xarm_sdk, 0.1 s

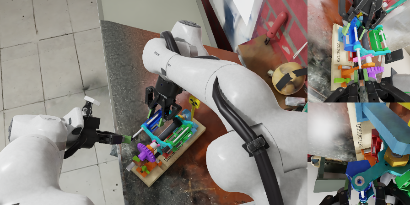R 545 -85 161, -35 38 -86, -85 -52 12, 44. L 487 27 186, -6 -86 -51, -60 -38 71, 12. Camera 2 62 1208, 50 -13 -86, -25 -97 0
right.set_servo_cartesian([545.4, -85.3, 161.3, 172.2, 30.1, -62.3])
right.set_gripper_position(430)
left.set_servo_cartesian([487.3, 27.2, 186.5, 125.7, -29.3, -23.6])
left.set_gripper_position(118)

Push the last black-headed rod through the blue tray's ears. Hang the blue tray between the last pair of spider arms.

right.set_gripper_position(42)
left.set_servo_cartesian([492.4, 20.4, 185.5, 125.8, -29.3, -23.5])
left.set_gripper_position(2)
